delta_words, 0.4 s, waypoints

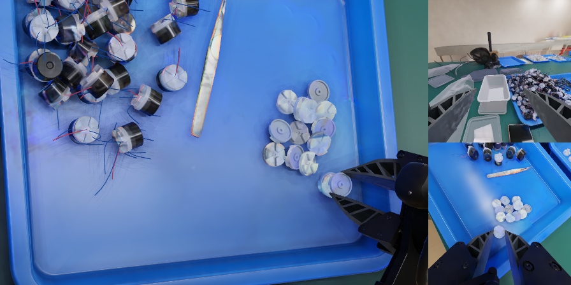R 453 698 42, -28 92 28, 49 -11 86, 19. L -9 529 203, 7 26 96, 100 2 -8, 83. Camera 726, 43 90 10, 90 -43 0

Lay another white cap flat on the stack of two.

R down 1 tipaway 0 close 5
